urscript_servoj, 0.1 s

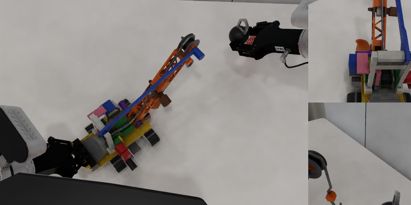R joints 44 59 16 63 5 32 -106, 471 -238 171, 50 57 -65, 75 -66 0, 41. L joints -2 -84 -47 -116 -42 41 185, 261 109 98, 36 -50 -79, -80 -60 2, 12. Camera 97 -34 756, 38 -2 -93, -4 -100 0
servoj([0.7608, 1.0374, 0.2788, 1.1024, 0.0801, 0.5666, -1.8443]) # right
rq_move(90) # right
servoj([-0.0418, -1.4593, -0.8188, -2.0307, -0.7364, 0.7124, 3.2212]) # left
rq_move(207) # left

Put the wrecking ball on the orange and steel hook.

servoj([0.7652, 1.2301, 0.2841, 0.9892, 0.0555, 0.5466, -1.9153]) # right
rq_move(138) # right
rq_move(255) # left
